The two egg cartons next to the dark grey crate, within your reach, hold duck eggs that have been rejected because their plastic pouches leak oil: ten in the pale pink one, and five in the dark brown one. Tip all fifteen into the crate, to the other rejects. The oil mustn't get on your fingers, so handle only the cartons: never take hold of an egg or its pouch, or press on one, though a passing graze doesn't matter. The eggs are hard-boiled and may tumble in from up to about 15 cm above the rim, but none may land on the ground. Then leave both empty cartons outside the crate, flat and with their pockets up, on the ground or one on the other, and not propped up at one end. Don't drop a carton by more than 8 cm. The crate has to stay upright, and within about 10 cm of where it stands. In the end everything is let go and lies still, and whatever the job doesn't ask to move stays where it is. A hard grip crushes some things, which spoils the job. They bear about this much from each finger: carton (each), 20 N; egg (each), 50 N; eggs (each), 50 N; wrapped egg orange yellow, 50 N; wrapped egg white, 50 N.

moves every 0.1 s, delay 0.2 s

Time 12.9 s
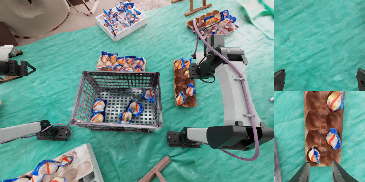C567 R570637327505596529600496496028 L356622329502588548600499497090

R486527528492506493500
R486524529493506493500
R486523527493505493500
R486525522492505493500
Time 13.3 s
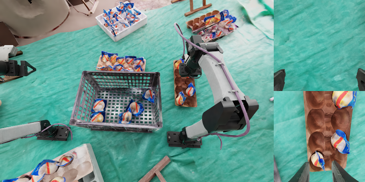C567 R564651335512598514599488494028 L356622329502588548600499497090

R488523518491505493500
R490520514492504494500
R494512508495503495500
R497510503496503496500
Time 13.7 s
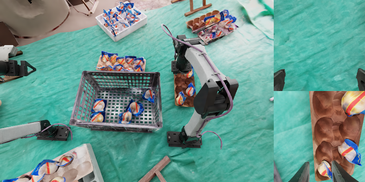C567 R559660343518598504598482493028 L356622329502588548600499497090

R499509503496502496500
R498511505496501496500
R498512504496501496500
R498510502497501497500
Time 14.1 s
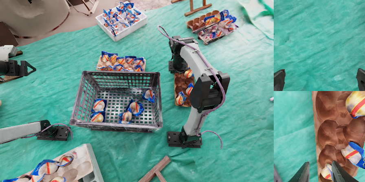C567 R557664346520598500598480491028 L356622329502588548600499497090

R499507503498501497500
R500506503
R500508503
R500508502
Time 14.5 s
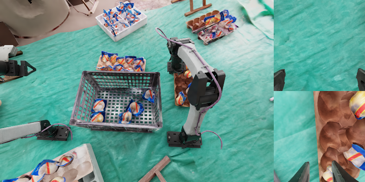C567 R557667346521598497597478491028 L356622329502588548600499497090

R500507502
R500507500
R500507499498500498500
R500506498498500498500
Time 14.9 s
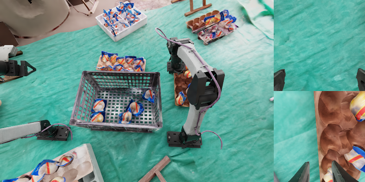C567 R557668347522598497597478491028 L356622329502588547600499497090

R501506498497500498500
R500506497497500498500
R500505498498500498500
R500501498
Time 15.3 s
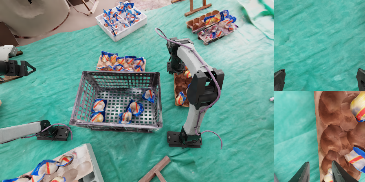C567 R557669347522598497597478491028 L356622329502588547600499497090

hold
hold
hold
hold
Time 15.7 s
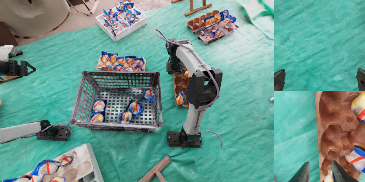C567 R557670347523597496597477491028 L356622329502588547600499497090

R501512495
R501523490
R504533492
R505528502504500501500
R504517512508500501500
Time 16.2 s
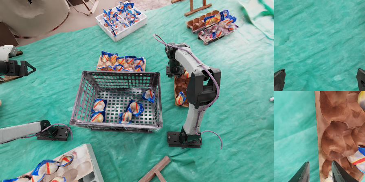C567 R558677343525596491596475492028 L356622329502588547600499497090

R505514514508500502500
R505514511506500501500
R507514508504500501500
R507512508504500501500
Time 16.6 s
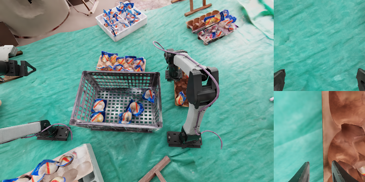C567 R558686342524597493596475492028 L356622329502588547600499497090

R507511506
R506511505
R506510505
R506510505
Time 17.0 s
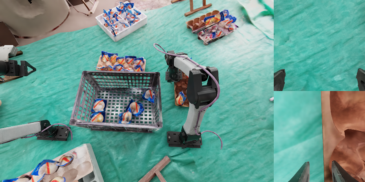C567 R559689342524597495597476491028 L356622329502588547600499497090

R506511504
R506511503
R506509502
R505506502
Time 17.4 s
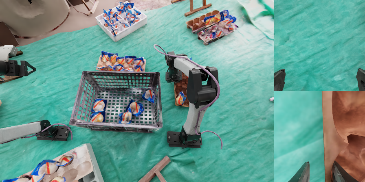C567 R559691343524597496597476490028 L356622329502588547600499497090

R505504502
R504503502
R504503502
R505503502
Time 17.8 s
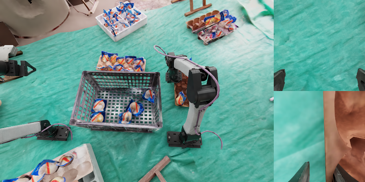C567 R560693343524597496597476490028 L356622329502588547600499497090

R504502501
R502501501
hold
hold
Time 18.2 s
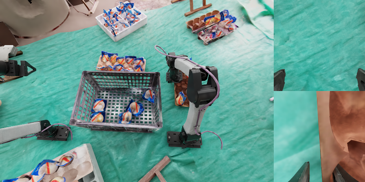C567 R561693343524597496597476491028 L356622329502588547600499497090

hold
R500500501500500500478
R500500501500500500478
R500500501500500500490
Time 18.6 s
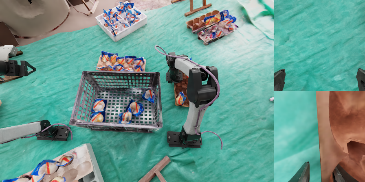C567 R561693343524597496597476491022 L356622329502588547600499497090

R498500501
R498500501
R498500501
R499493501501501502500
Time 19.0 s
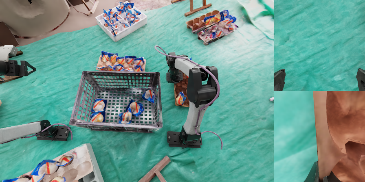C567 R561693343524597496597475492004 L356622329502588547600499497090

R500486501501502503500
R499474501502504505500
R498462503504506507500
R499456501504507506500
R501453500505507505500
R503458499506505502500
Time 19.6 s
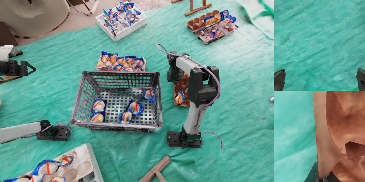C567 R560691344518598495598481489003 L356622329502588547600499497090

R504463501506504500500
R504468503507502498500
R505471504506502498500
R505472505507502498500
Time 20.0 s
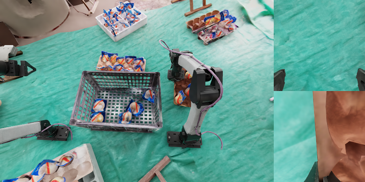C567 R559687343513599493598486485003 L356622329502588547600499497090

R506472505507502497500
R505474506507501497500
R505480506506501497500
R505490504503500497500
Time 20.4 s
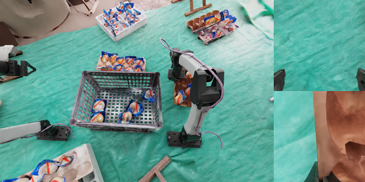C567 R559684343513599494598486484003 L356622329502588547600499497090

R504499501
R503503499
R502504499
R501504500
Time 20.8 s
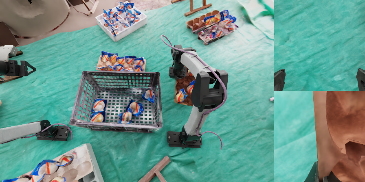C567 R560679344514599499597486483003 L356622329502588547600499497090

R500504500
R500504500
R500504500
R500503499
R500503499
R500503499
R500503499
R500503499
R500503499
R500503499
R500503499
R500503499
R500502499
hold
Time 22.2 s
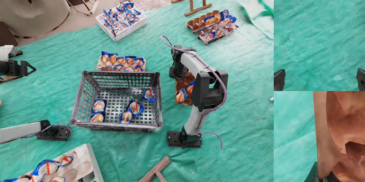C567 R561679344515599498597485483003 L356622329502588547600499497090

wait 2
R499488499501503503500
R499476499503505505500
R497452499506510510500
R494430499510514515500
R492412499514517519500
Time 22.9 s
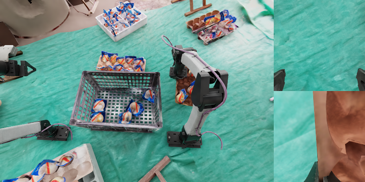C567 R562679343514599496597485481003 L356622329502588547600499497090

R491427497513513515500
R489430492512513516500
R485434487510514518500
R483427487512516521500
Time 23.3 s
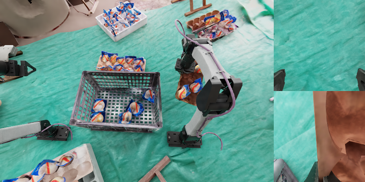C567 R563660344503600506594499467003 L356622329502588547600499497090

R483417485516517522500
R480412483519517523500
R477414479519516523500
R475419478519515524500
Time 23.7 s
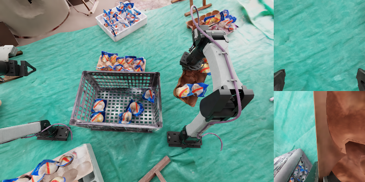C567 R561642342491598515587516453004 L356622329502588547600499497090

R466425477518514524500
R458427476517513524500
R450440479514509520500
R445452483511505517500
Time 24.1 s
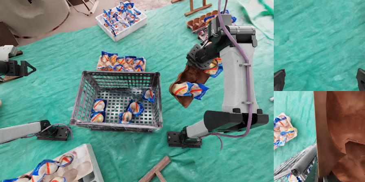C567 R557621335480592532573536442004 L356622329502588547600499497090

R443463485508503514500
R458472491507503512500
R460475493507503510500
R460476493507503508500
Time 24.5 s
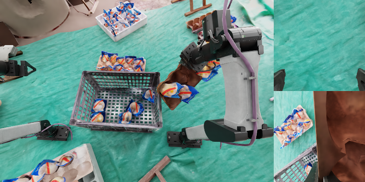C567 R543611329472588538566546441004 L356622329502588547600499497090

R454475491507502507500
R459474493508501508500
R460478495506501509500
R459484496504501508500
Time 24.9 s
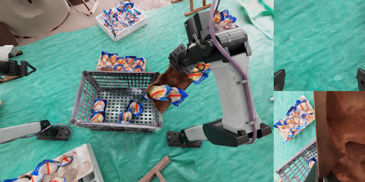C567 R531609325471588538565547440004 L356622329502588547600499497090

R453486495504500508500
R458488497503499508500
R458489497503500508500
R456488498503500508500
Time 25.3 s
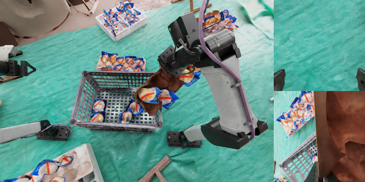C567 R520608321470588537564547440004 L356622329502588547600499497090

R450489495503500508500
R456489495503499509500
R457490495502500509500
R455488496503501510500
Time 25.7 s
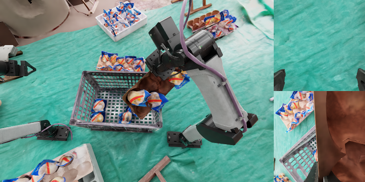C567 R508609318469588535565547440004 L356622329502588547600499497090

R449488495504501510500
R455490494503500510500
R454489496503503511500
R453487499504506512500
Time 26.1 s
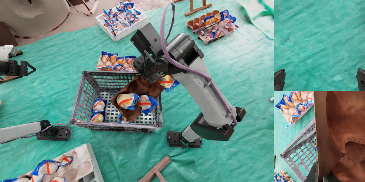C567 R497610315468588535565547440004 L356622329502588547600499497090

R446485498505507513500
R453487497504505513500
R454487500507508513500
R453485503511511514500
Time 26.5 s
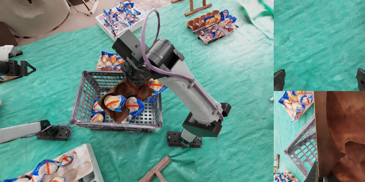C567 R485611314467587537561549438004 L356622329502588547600499497090

R451483504513512515500
R450481505517512516500
R455479509521514515500
R465476511526515515500
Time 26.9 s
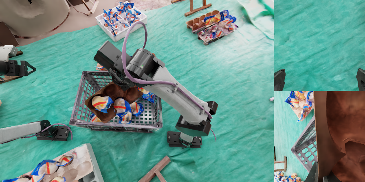C567 R476612313468584544555554437004 L356622329502588547600499497090

R472477511527515514500
R481475510528515516500
R490459508529514521500
R498446506530513528500
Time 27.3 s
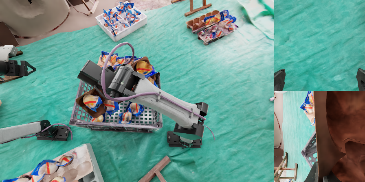C567 R465615314472573562547567443004 L356622329502588547600499497090

R502438504530512532500
R504437502530511534500
R502439500529509535500
R501443497530507533500
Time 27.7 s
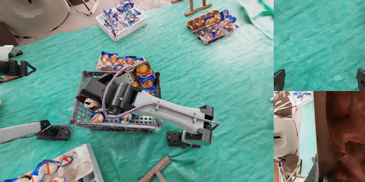C567 R465615315475552581535583457004 L356622329502588547600499497090

R501445494530505532500
R502445490529504530500
R503444488527503529500
R503446488522502526500
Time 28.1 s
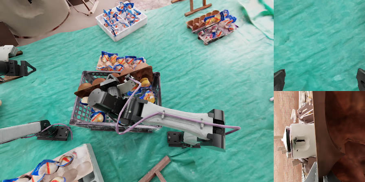C567 R466613314474526593519596478003 L356622329502588547600499497090

R504451488519502523500
R505457487517501521500
R504467486516499517500
R503474486514498514500
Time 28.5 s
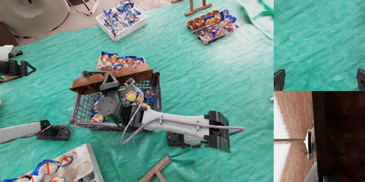C567 R466607313476505597506600496003 L356622329502588547600499497090

R501477487514497512500
R497482489511496509500
R493488490508495506500
R492491491505494504500
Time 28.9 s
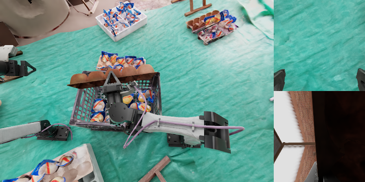C567 R470600311482489598495599510003 L356622329502588547600499497090

R491493491504493503500
R490496491504493502500
R489496491504493502500
R489497493503493501500
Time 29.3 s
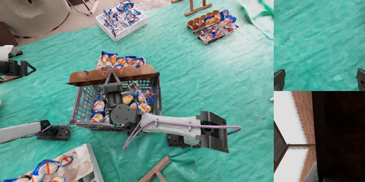C567 R471599311484486598492599512003 L356622329502588547600499497090

R490498496503494500500
R493499498502496500500
R495500499501497500500
R497501499
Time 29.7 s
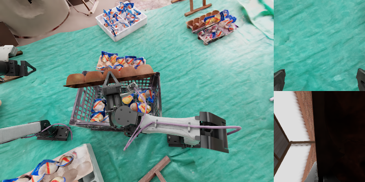C567 R469598309480484597489598515003 L356622329502588547600499497090

hold
hold
hold
hold
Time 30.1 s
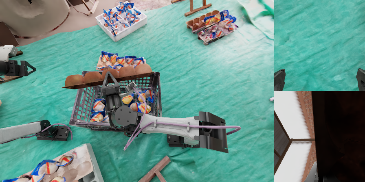C567 R468598309478483596489598515003 L356622329502588547600499497090

R504498501499500498500
R508495501498499496500
R516489503496498491500
R526480504495497489500
R537473507494496487500
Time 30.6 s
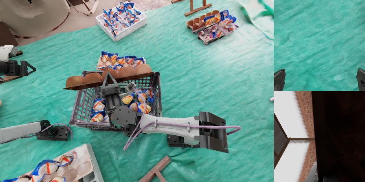C567 R468599309476485596493599514003 L356622329502588547600499497090

R542474511492496484500
R543478514490495481500
R543482514489493479500
R533492509491494483500
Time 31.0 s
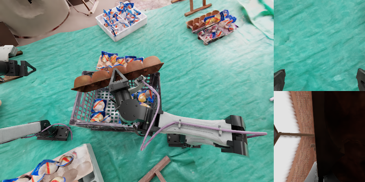C567 R476593309471492595503600509003 L356622329502588547600499497090

R535497508489494482500
R537498508488493481500
R535494508490495484500
R543489506490495486500
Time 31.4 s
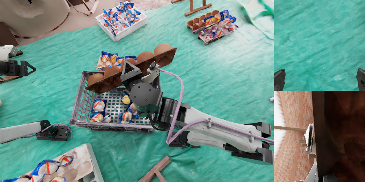C567 R487588314463509593522598499003 L356622329502588547600499497090

R545490503489493485500
R539492503491494487500
R543493502490494485500
R544495499489492483500
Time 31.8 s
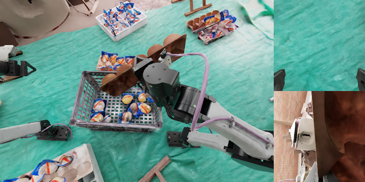C567 R498587318461525589536593490003 L356622329502588547600499497090

R536494499491493486500
R537499500491493484500
R537508500488491481500
R530507501490493484500
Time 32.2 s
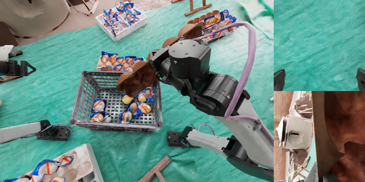C567 R510584320461537584546587483003 L356622329502588547600499497090

R535508500490492484500
R536512497489490483500
R530508499492492486500
R530513500491492486500
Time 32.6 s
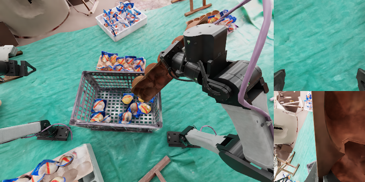C567 R520587322463556574561575475003 L356622329502588547600499497090

R529519500490490485500
R528515502492492487500
R528520504492492486500
R525523503492491486500
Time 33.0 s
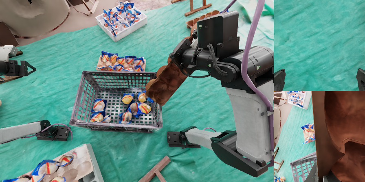C567 R530593324467569564572563469003 L356622329502588547600499497090

R524523504493491487500
R525527507493492486500
R523531508492492486500
R523536510491492486500
